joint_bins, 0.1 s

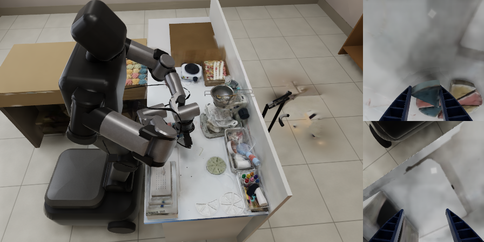R joints -80 -46 100 -129 122 -69 49, 204 -99 84, 0 0 -100, 49 87 0, 60. L joints -71 13 -77 -65 -116 -87 -87, 332 25 37, -6 21 -98, -95 -32 -1, 38. Camera 312 -739 1142, 2 62 -79, 100 -2 0

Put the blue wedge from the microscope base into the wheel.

128 128 128 128 128 128 128 151 124 128 118 128 136 134 125 68
